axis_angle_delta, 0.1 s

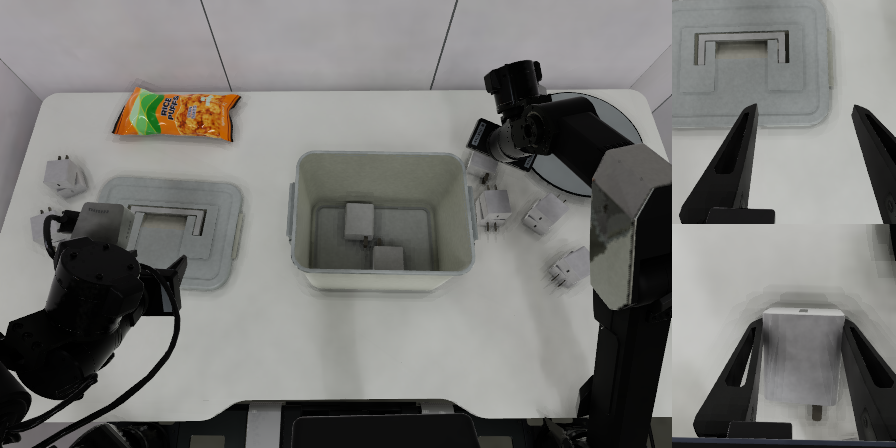R 490 -245 28, 45 -5 -89, -37 -92 -13, 47. L 236 249 174, 71 -4 -71, -7 -100 0, 61. Camera 77 27 673, 38 0 -92, 0 -100 0

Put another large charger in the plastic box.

right position: -0.3 0.1 1.3; rotation: 0.75 -0.58 -0.33 1.2; gripper: 3.1
left position: 0.0 0.0 0.0; gripper: 6.2
